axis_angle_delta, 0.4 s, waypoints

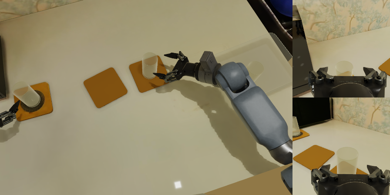R 607 -67 115, 57 68 -47, 77 -64 0, 91. L 539 488 181, 83 -30 -47, -34 -94 0, 89. Camera 128 82 976, 38 -8 -92, -20 -98 0

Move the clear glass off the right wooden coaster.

right position: 2.7 3.1 -2.3; rotation: 0.80 0.46 -0.39 0.7; gripper: 9.0
left position: 0.0 0.0 0.0; rotation: 0.10 -0.40 0.91 0.2; gripper: 9.0
